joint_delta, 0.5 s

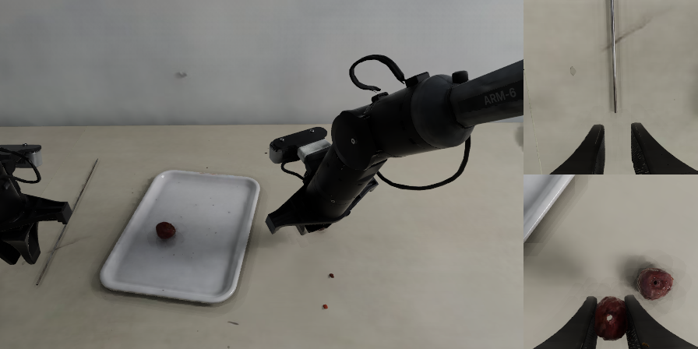R joints 21 117 -70 0 26 0, 395 -90 46, 34 18 -92, 47 -88 0, 19. L joints -3 107 -64 -1 52 -2, 335 297 63, 1 0 -100, 3 -100 0, 20. Camera 1 -18 459, 77 -1 -63, -2 -100 -1

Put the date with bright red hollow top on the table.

R459470654502362496498 L500500500500500500501
